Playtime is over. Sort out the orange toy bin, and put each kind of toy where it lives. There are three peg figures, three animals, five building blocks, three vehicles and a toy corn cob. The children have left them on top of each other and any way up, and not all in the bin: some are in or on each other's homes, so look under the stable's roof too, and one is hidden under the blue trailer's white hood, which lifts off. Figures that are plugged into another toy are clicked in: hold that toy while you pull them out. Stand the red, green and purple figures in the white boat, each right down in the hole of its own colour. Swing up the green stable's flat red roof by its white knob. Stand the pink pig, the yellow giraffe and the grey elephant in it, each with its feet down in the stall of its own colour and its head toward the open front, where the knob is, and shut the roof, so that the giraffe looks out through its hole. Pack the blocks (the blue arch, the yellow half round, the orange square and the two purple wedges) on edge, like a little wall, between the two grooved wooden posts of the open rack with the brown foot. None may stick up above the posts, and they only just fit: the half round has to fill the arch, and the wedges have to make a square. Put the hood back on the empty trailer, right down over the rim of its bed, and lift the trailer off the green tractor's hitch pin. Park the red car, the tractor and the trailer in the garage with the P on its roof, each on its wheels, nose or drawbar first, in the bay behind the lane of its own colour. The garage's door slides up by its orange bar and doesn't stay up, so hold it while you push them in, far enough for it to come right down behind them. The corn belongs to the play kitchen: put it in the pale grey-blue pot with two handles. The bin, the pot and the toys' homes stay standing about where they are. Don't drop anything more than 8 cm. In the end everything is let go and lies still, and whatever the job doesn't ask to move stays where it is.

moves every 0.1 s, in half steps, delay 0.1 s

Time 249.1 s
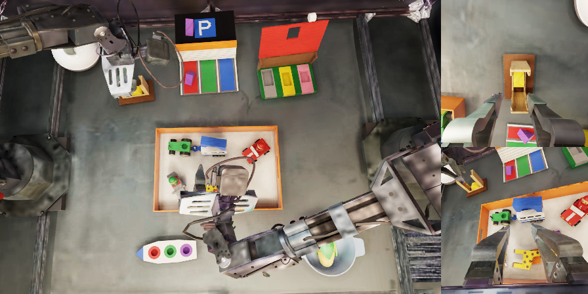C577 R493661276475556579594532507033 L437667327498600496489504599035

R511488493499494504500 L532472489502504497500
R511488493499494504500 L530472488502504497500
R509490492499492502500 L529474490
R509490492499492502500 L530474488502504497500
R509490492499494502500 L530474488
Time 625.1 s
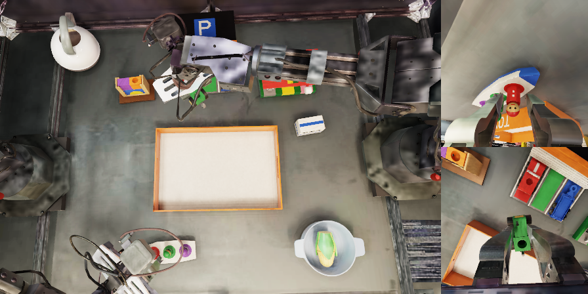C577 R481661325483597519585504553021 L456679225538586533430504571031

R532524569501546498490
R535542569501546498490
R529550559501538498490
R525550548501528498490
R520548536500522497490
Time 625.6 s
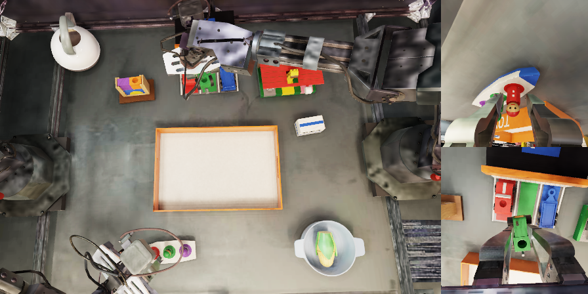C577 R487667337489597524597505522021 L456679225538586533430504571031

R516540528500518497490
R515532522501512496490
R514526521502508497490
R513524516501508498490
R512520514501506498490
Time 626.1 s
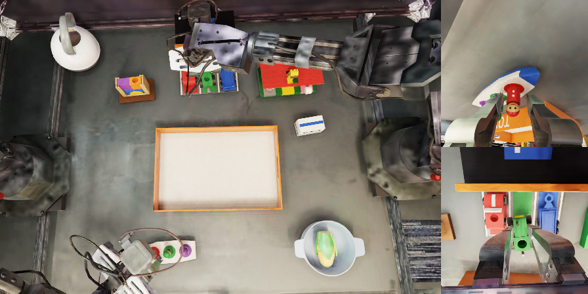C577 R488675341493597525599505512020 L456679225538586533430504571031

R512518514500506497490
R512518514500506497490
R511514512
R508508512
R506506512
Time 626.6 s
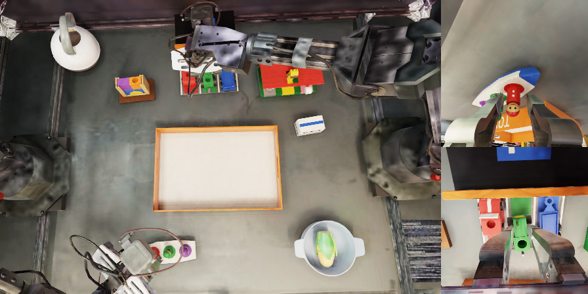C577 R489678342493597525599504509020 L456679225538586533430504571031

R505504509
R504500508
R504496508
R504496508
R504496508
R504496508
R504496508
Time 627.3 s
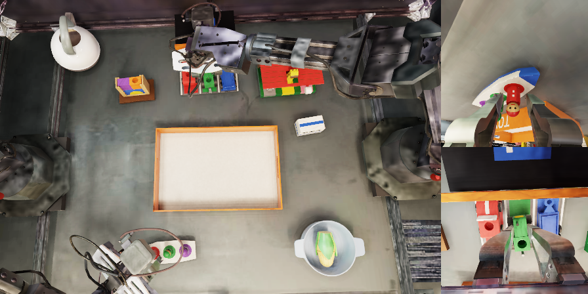C577 R489679343494597524600504509020 L456679225538586533430504571031

R502496507
R500496503
hold
hold
R498496499
R498496499
R498496499
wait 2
R499496502
hold
R498500499500502500490
R502502501
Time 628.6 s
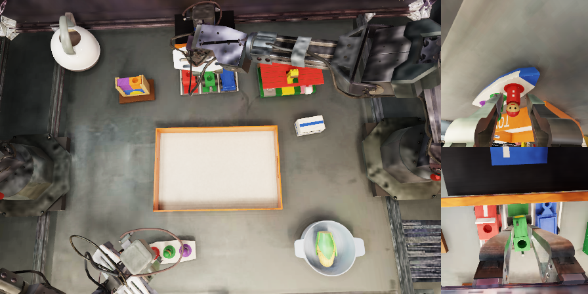C577 R490679343495597525600503508020 L456679225538586533430504571031

R502508501500504500490
R503514502
R503518500
R506522499
R506522499
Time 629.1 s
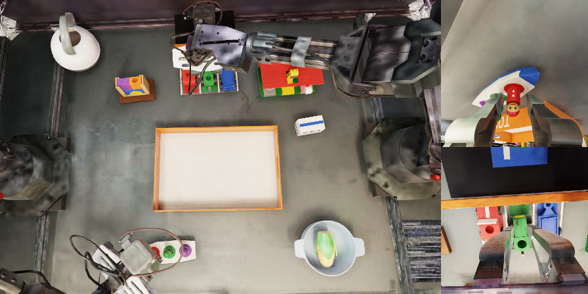C577 R489679344494597525600505506020 L456679225538586533430504571031

R504520501
R504520501
R504520501
R504518501
R504516501
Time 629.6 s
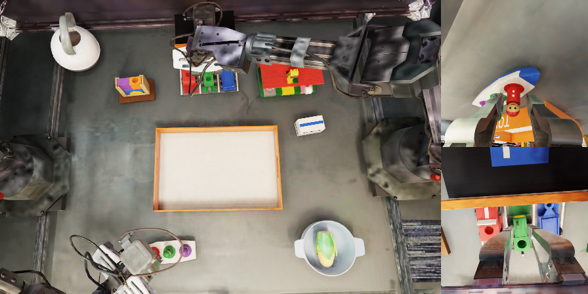C577 R489680344494597525600505506020 L456679225538586533430504571031

R504516501500500497515
R504512501500500497515
R503508500500502497511
R502506501
hold
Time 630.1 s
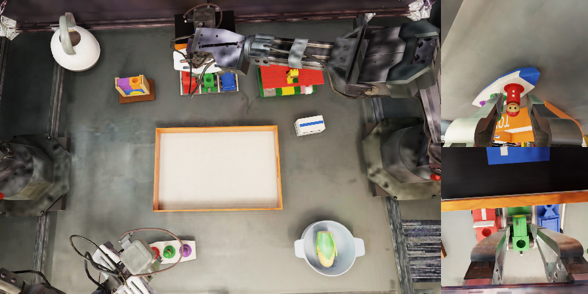C577 R490682344495597525600503506034 L456679225538586533430504571031

hold
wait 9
R497494498
R496490499
R502474494500496500500
R510458487500492500500
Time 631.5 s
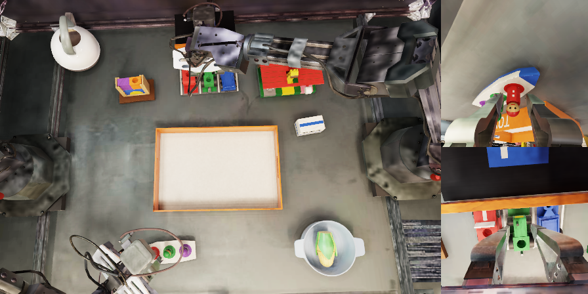C577 R490681344496597525600503505034 L456679225538586533430504571031

R526446477498480499500
R536432470497470498500
R547440463496462499519
R555454460494458498519
R558464459494456498511
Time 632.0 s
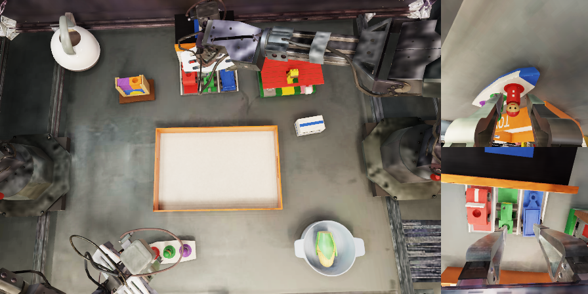C577 R497673340495597522597500524046 L456679225538586533430504571031

R561470462495456496500
R561472462495456496500
R563476463494456498500
R563480463494458498500
R563482463495458496500
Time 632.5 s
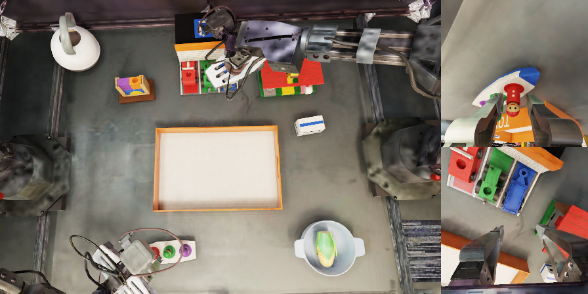C577 R509668333492599515583498556052 L456679225538586533430504571031

R563488463495458496500
R564490461495456496500
R564492461494458495500
R567494461494458495500
R567498461494458495500
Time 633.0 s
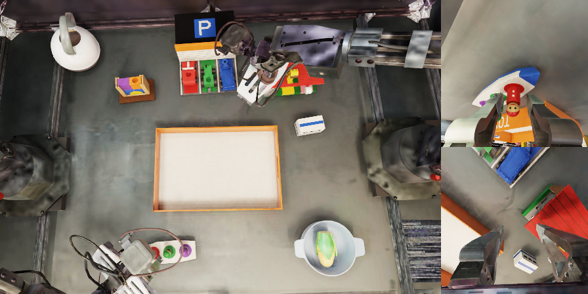C577 R522666327492599510559497581052 L456679225538586533430504571031

R567498461494456495500
R566502458494458495500
R568506457492458494500
R566506458492458494500
R569508458492458494500
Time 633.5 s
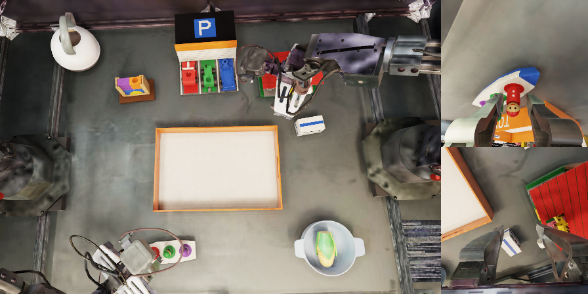C577 R535665320494600504528498596052 L456679225538586533430504571031

R568512460492458494500
R562514460492464494500
R549514467494472495500
R541518474494478495500
R536520475495480496500
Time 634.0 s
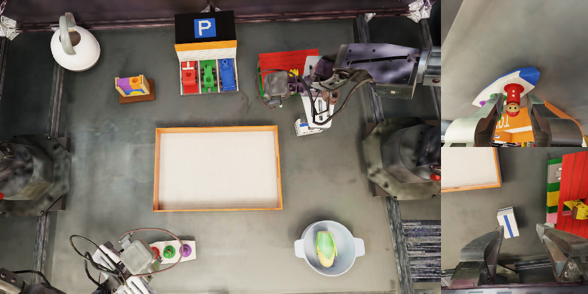C577 R546666313497600499501501600052 L456679225538586533430504571031

R533520478495482496500
R526516480495486496500
R522516482495488496500
R518514484495490496500
R517516482495490496500
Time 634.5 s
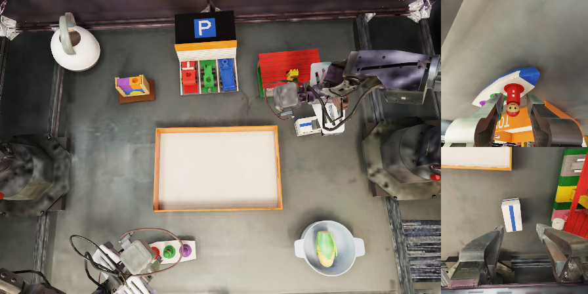C577 R550668311499600498490502599052 L456679225538586533430504571031

R517518482495488496500
R518520481495488496500
R514514486497492498500
R510512487497496498500
R507510488
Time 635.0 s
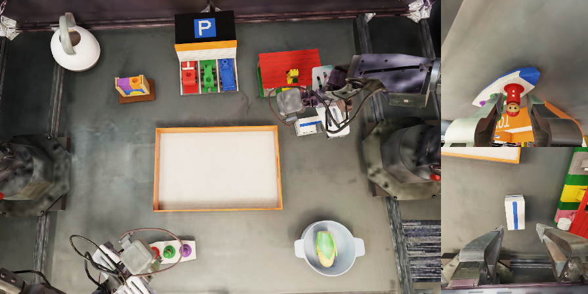C577 R552669310499600497485503599052 L456679225538586533430504571031

R507510488
R507510488
R506508489
R505508491
R505506494
R501504496
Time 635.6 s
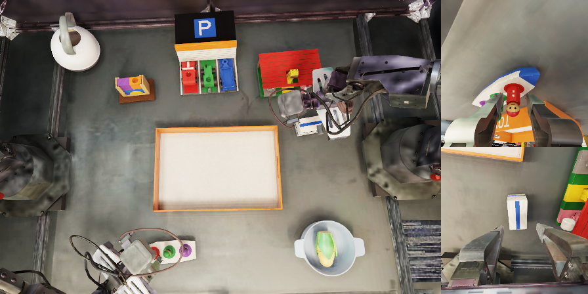C577 R553670309500600496484504599052 L456679225538586533430504571031

hold
hold
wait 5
R503506500
R504514498
R504528498
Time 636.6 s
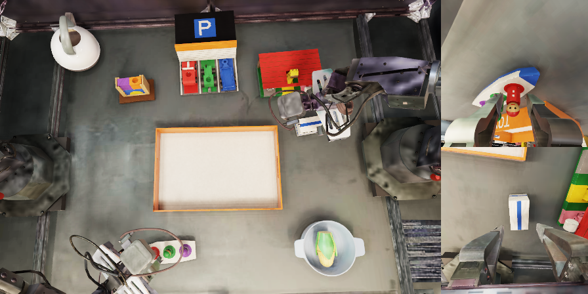C577 R553671308501600496483504599052 L456679225538586533430504571031

R503534500
R503532500
R500528500
R501524498
R503522500
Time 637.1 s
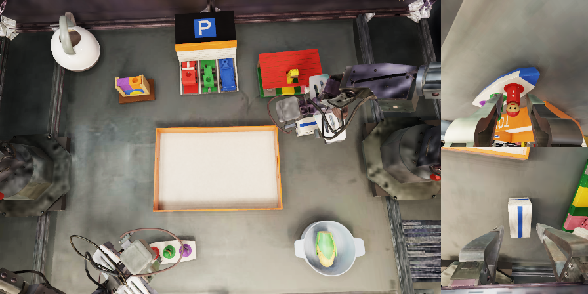C577 R553677308500600496483504598052 L456679225538586533430504571031

R501518498
R501514498
R500514500
R497516500
R497512500
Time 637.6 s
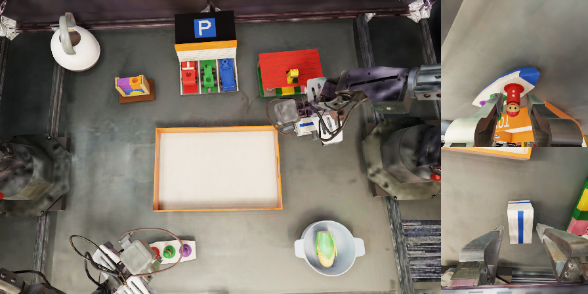C577 R553681308500600496483504599052 L456679225538586533430504571031

R500506500
hold
hold
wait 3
R501500498500500500473
R501500498500500500473
